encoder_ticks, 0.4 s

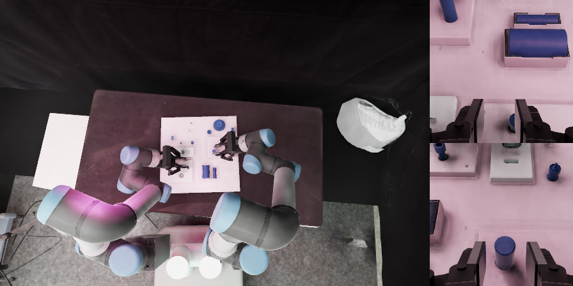R joints -201 -75 125 -119 -49 -121, 472 -116 69, -1 71 -71, 100 2 1, 28. L joints -203 -71 138 -179 -130 57, 410 48 74, 1 -71 -71, -100 -2 0, 22. Camera 140 -86 1445, 26 -1 -97, -1 -100 1
-241,1195,3466,696,1491,676,28,-263,1235,3617,14,566,2700,22

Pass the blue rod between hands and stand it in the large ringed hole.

-234,1207,3472,675,1493,685,28,-281,1208,3580,62,574,2679,34
